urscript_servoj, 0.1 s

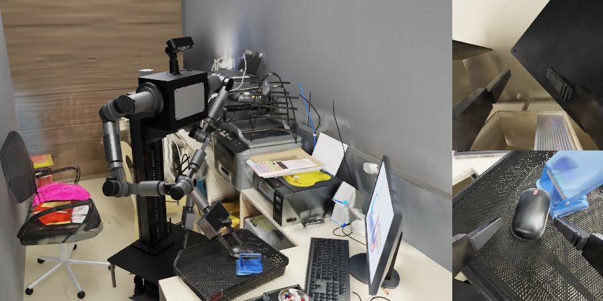R joints 119 -70 -105 -78 28 62 -6, 542 -310 61, 62 16 -76, 25 -97 1, 79. L joints -78 -126 146 -26 35 38 55, 116 -114 -184, 3 -31 -95, -70 67 -24, 56. Camera 1286 -1482 964, -52 78 -34, 83 56 0
servoj([2.0758, -1.2293, -1.8285, -1.3573, 0.4902, 1.0854, -0.1002]) # right
rq_move(37) # right
servoj([-1.3558, -2.2006, 2.5519, -0.4588, 0.6083, 0.6710, 0.9637]) # left
rq_move(100) # left

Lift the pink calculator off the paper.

servoj([2.0651, -1.2218, -1.8210, -1.3981, 0.4897, 1.1064, -0.0939]) # right
rq_move(36) # right
rq_move(101) # left
